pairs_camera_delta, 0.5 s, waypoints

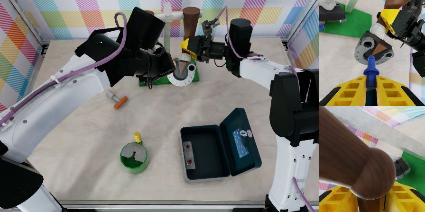R 88 -204 715, -95 -17 27, 26 10 96, 29. L 20 -106 582, 46 -6 88, 82 -36 -45, 12. Camera 701, -2 -49 -87

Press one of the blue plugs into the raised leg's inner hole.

R: position x=+0 y=+0 z=+0 rotation rx=+0.1 ry=+0.0 rz=+0.0 grip=-29 | L: position x=+1 y=-3 z=+20 rotation rx=-1.9 ry=-3.5 rz=-1.1 grip=-12
